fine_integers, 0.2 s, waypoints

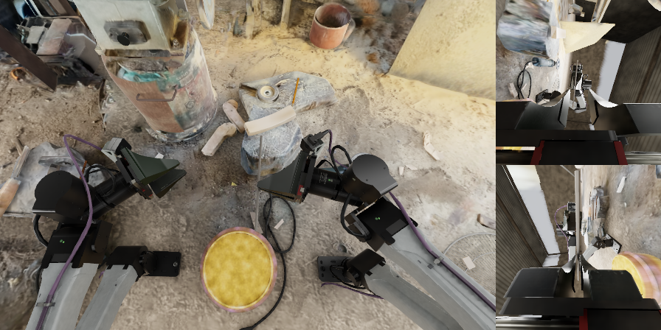R 187 -31 267, 29 95 -11, -7 -9 -99, 6. L 216 164 273, 65 -75 -8, 16 4 99, 39. Camera 66 -3 704, 35 2 -94, 3 -100 -1
18694,-3141,26685,-16579,2761,-1921,561,21581,16388,27343,15145,6970,4307,3862

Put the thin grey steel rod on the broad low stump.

19013,-1499,29070,-15720,2429,-2310,0,21580,12313,29870,14989,4446,4295,3768
